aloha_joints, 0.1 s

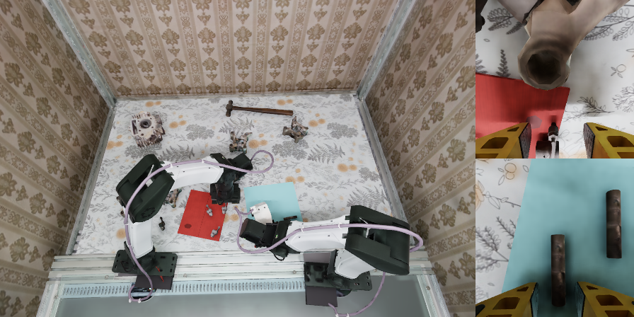R joints 75 85 31 -16 23 47, 134 -68 14, 45 18 -87, 39 -92 1, 27. L joints -46 110 69 -49 0 -51, 227 60 23, -1 0 -100, 8 -100 0, 38. Camera -152 -30 946, 52 6 -85, 7 -100 -3
[-0.809, 1.919, 1.209, -0.862, 0.002, -0.889, 0.41, 1.304, 1.487, 0.535, -0.282, 0.396, 0.820, 0.29]

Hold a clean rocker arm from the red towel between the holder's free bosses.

[-0.809, 1.919, 1.209, -0.863, 0.002, -0.888, 0.41, 1.304, 1.487, 0.535, -0.281, 0.394, 0.818, 0.27]
